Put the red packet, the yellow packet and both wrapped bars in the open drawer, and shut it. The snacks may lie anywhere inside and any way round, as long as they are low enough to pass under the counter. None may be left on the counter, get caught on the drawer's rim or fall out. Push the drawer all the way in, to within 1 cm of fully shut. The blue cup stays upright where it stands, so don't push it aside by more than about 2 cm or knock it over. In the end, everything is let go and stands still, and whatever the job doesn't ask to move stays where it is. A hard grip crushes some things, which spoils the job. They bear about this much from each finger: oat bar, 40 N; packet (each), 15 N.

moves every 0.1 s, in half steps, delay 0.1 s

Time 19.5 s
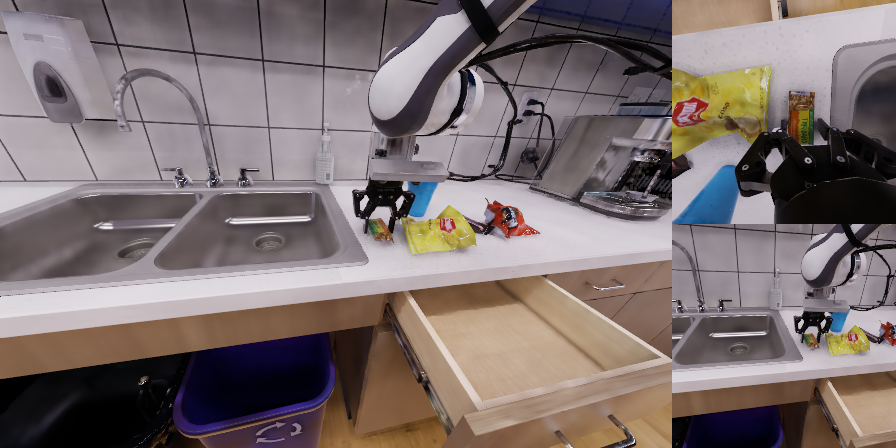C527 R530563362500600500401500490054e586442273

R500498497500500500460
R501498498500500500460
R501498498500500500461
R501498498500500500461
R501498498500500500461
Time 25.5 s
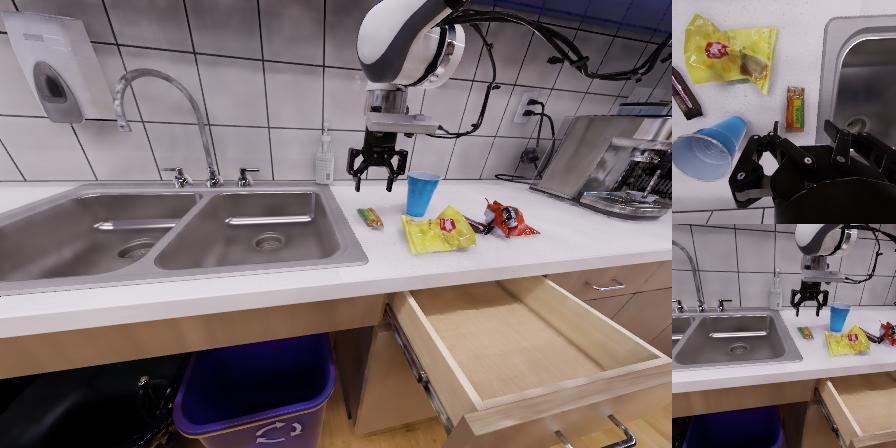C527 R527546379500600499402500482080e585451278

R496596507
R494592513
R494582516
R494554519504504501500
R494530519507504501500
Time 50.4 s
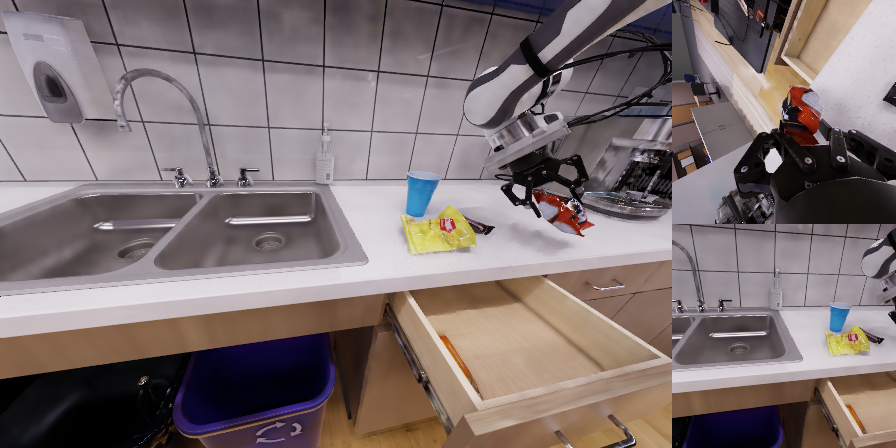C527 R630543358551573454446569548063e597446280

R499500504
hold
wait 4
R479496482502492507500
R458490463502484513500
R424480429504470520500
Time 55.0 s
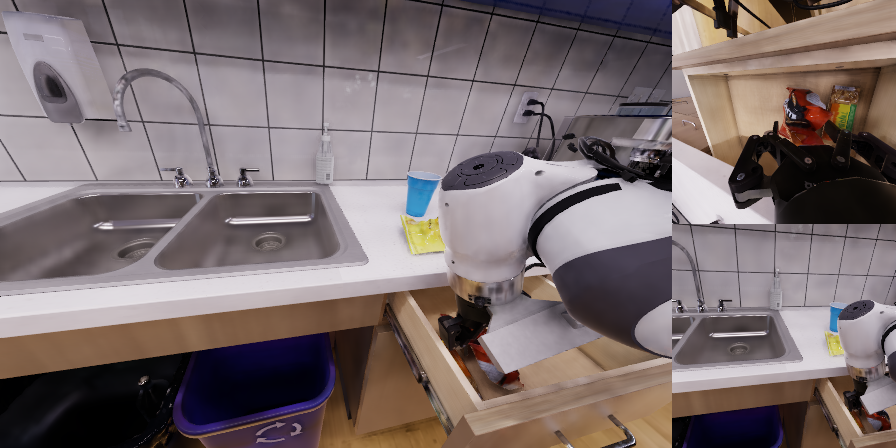C527 R575591311541591508411542482081e581430259

hold
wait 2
R490476497
R478450495
R467422490
R463404484
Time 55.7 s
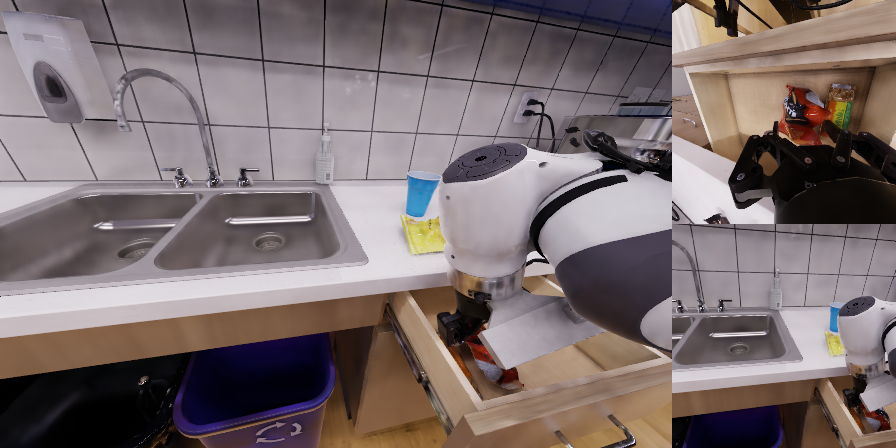C527 R572587311540591510411541481081e583427256

R475386495
R492378506494500500500
R517378544491496508500
R537382579487494515500
R552386605486492520495
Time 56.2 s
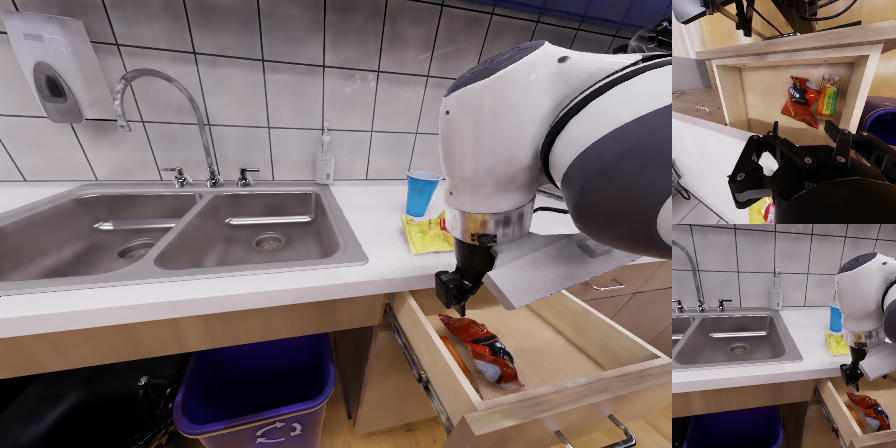C527 R570566318537593510410538478081e592418248

R556392619485490521495
R549394627485486521494
R539398629485486521500
R534408632486484522500
R532416638485484524500
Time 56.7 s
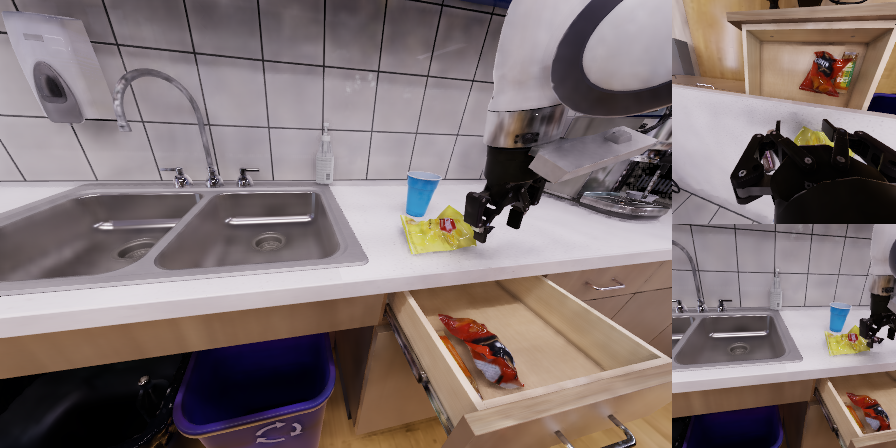C527 R583544342522597507408523468074e603415246

R534450648486482525495
R533482661485482527495
R528528658483484525495
R523562654485484524500
R507572624486488520500
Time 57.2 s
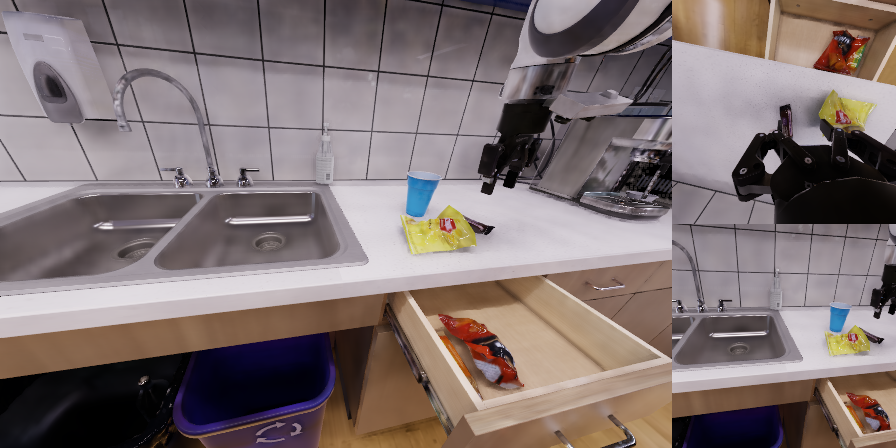C527 R593535364508600505410510459068e607418254

R495568598488490516500
R481548562490494512500
R473528540492496509500
R471514525493498508500
R473506516495500506500
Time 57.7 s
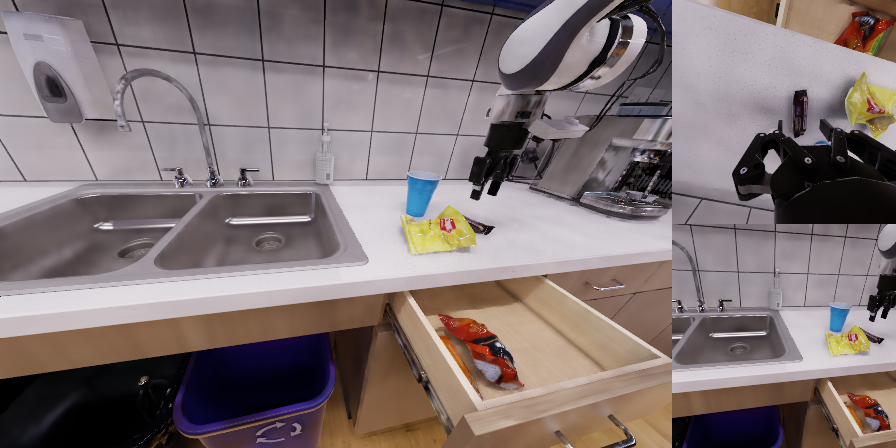C527 R597543377503600503412504453067e607428268

R475506510495500506500
R479510509493502508500
R482510511495502506500
R490508512
R497504510
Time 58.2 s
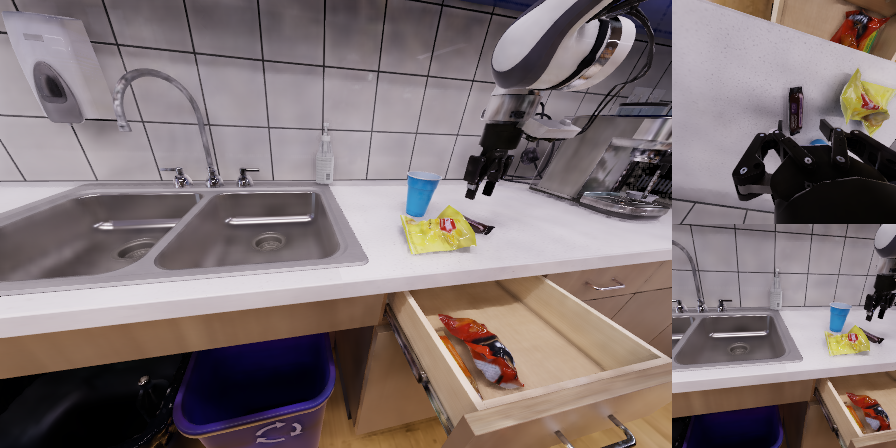C527 R594544378500600500411500454067e607430269

R498502506
hold
R500496497
R500496497
R501496496
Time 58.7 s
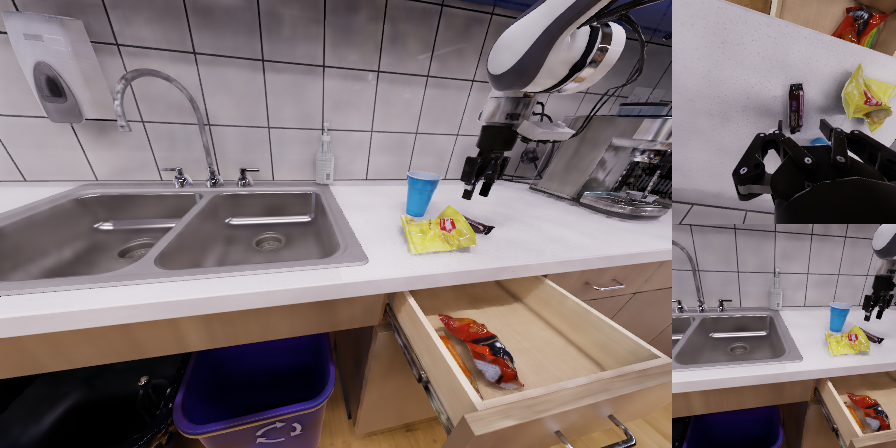C527 R594545379500600500411500454067e607431270

R501496496
R501496496
R501496496
R501496496
R501496496
R501496496
R501498496
R501498496
R501500496
R501500496
R501500496
R501502496
R501534493
R501564493
R498586496
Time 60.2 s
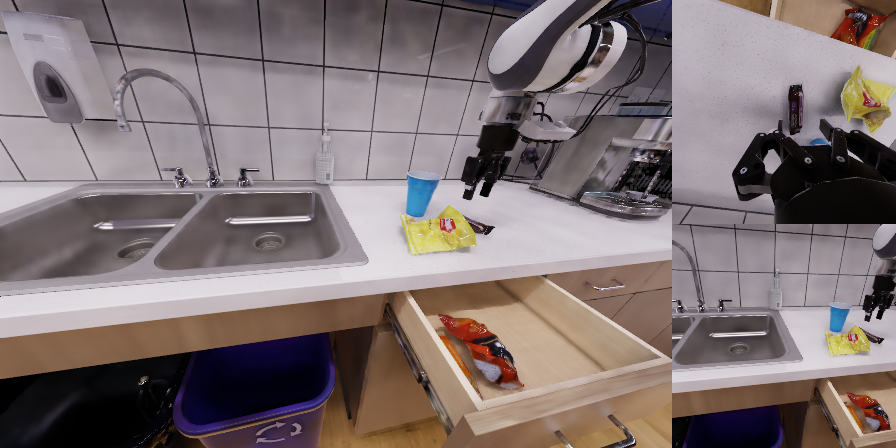C527 R594545378500600499411499454067e607431271

R498600506
R495596515
R496588520
R495560522507500501500
R496536523507500501500
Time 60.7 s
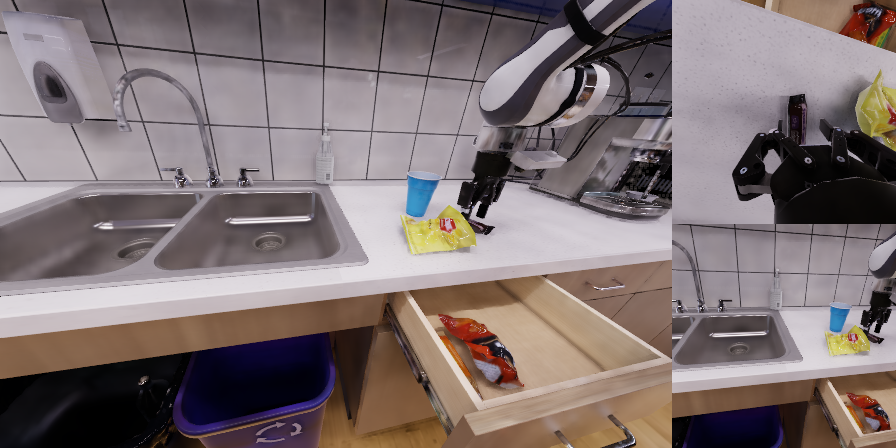C527 R594561375500600497411499454067e606435274

R495520522507500501500
R495512522507500501500
R495510522507500501500
R495510522
R496512517
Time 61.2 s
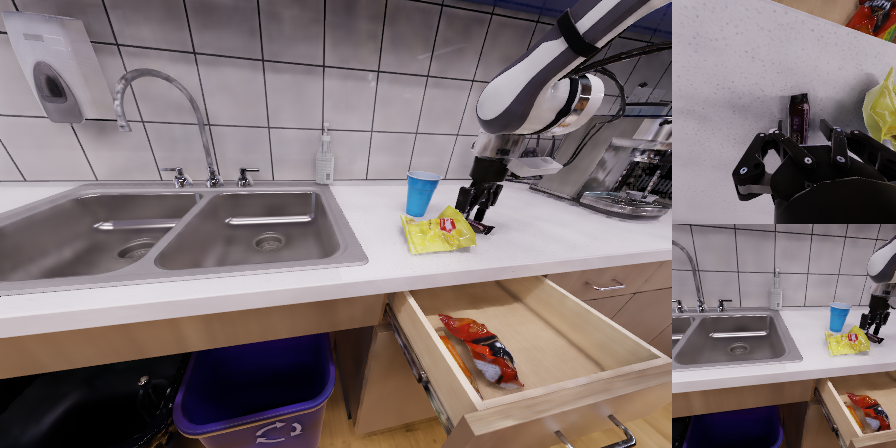C527 R594562376500600499411500454067e606436275

R498512511
R498508509500500500460
R499504507500500500460
R499500507500500500460
R499496507500500500460
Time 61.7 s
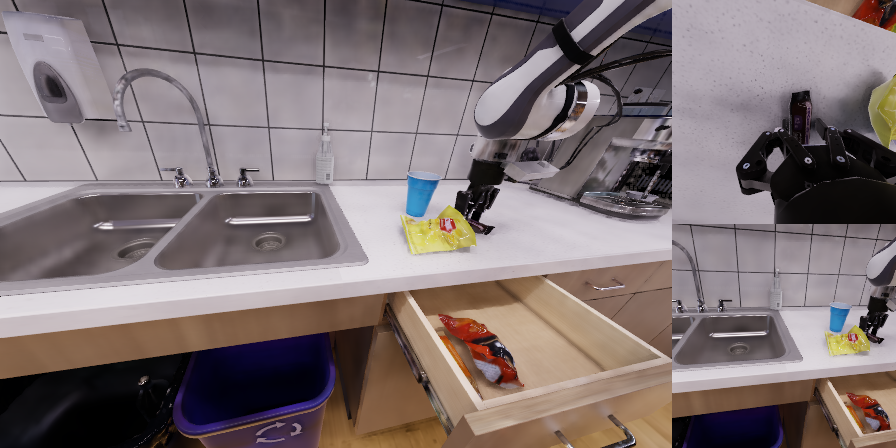C527 R594563377500600500411500454045e606437276

R499498504500500500460
R500498500500500500464
R501500498498500499467
R501500498498500499467
R501500498498500499467
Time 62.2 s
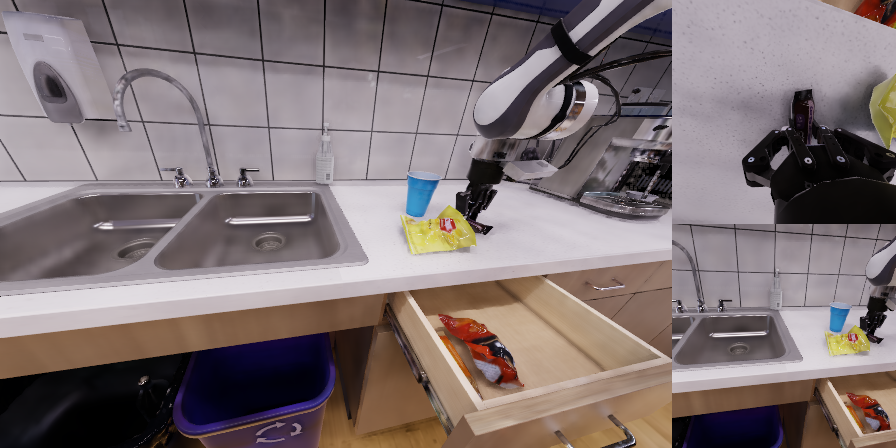C527 R593563378500600501411500454033e606437276

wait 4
R500466497
R500432497
R500408497
R501392493
R503414487
R505444485
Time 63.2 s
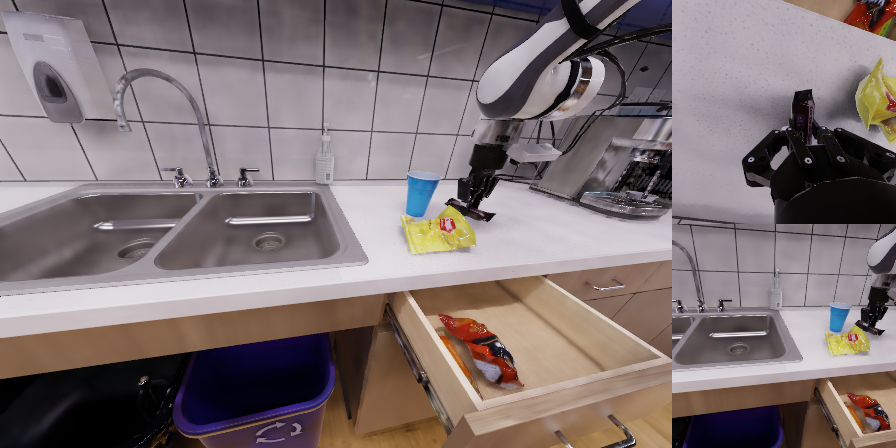C527 R593551380500600500411500454033e606435274

R506474484
R506490484
R506494484
R506494484
R506494487
R506494487
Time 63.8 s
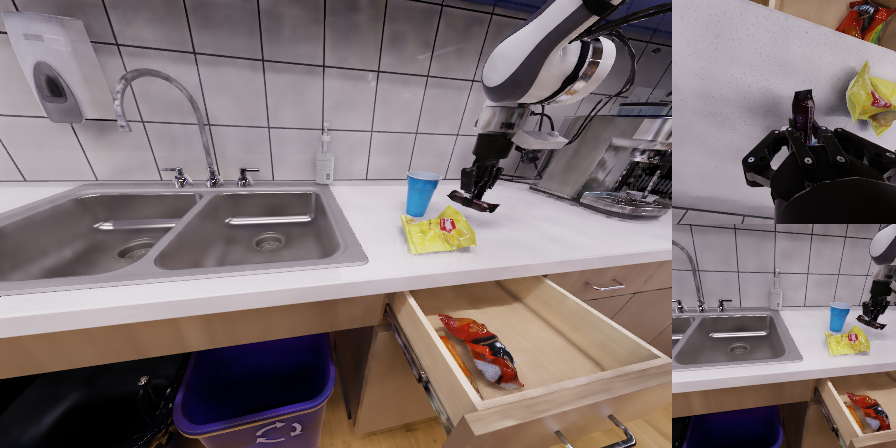C527 R593549379500600500411500454033e607433272

R506492490
R504492493
R503494497
hold
hold
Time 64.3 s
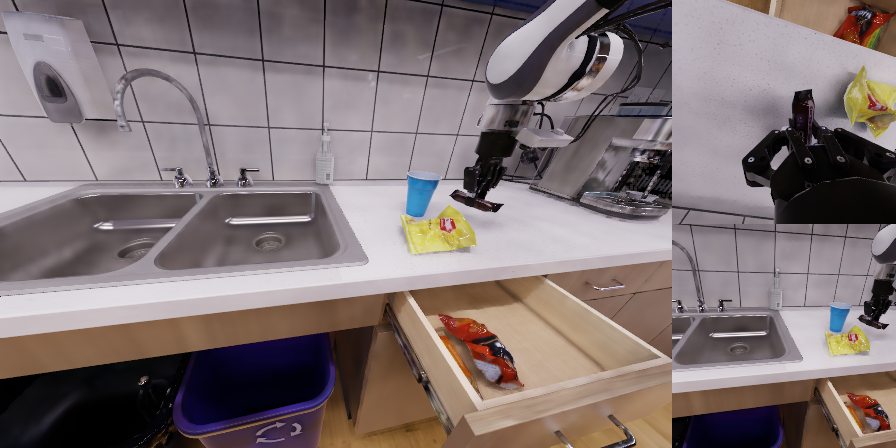C527 R594548378500600500411500454033e607431270

R499504502
R499504502
R499502504
R499502504
R500502506
R500502506
R500502506
R499502504
R499502504
R499502504
R499502504
R499502504
R511494478501502498490
R522488450503504497490
R541476403504508493490
R553460361503512490490
R561448331503514490490
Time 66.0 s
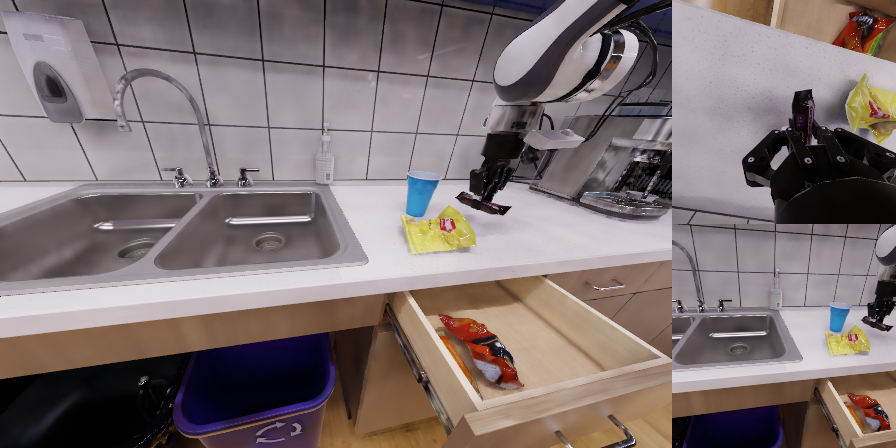C527 R598548371504600501410504457033e608426264

R564440312505514488490
R565440302505514488490
R564442299506514490490
R563460298508516488490
R563476301508516488490
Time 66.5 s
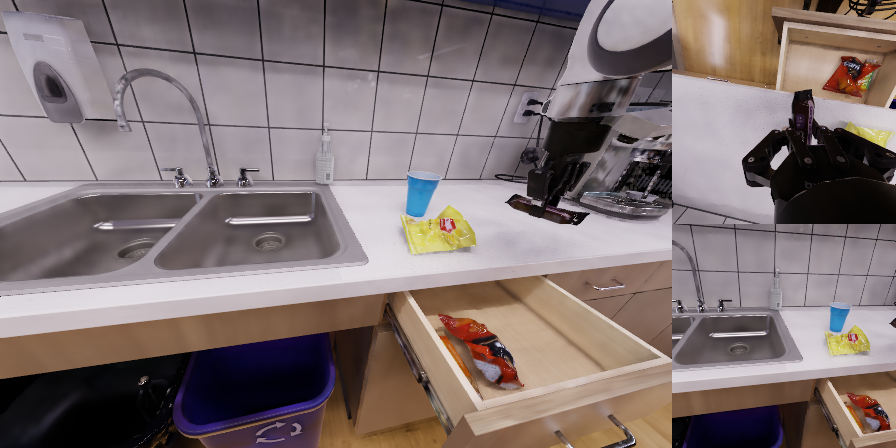C527 R612539342514599501407514466033e612412243

R548534333509518487490
R535588367512518486490
R519638416510516488490
R509668450508516491490
R503684479502512494490
